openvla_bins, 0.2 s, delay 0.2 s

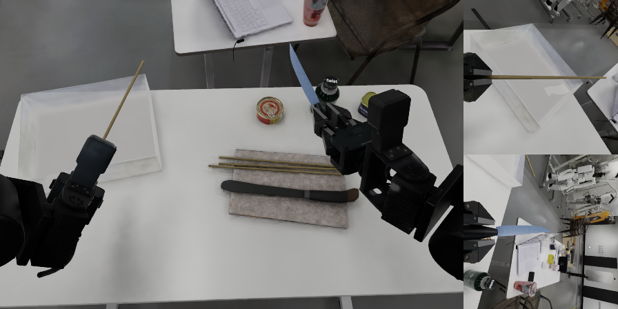R 166 -69 653, -35 -60 72, 93 -33 18, 20. L -286 47 709, -23 -27 94, 84 44 33, 6. Camera 873, 0 -47 -88

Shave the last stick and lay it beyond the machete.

128 128 128 128 128 128 0 148 122 125 139 122 154 0
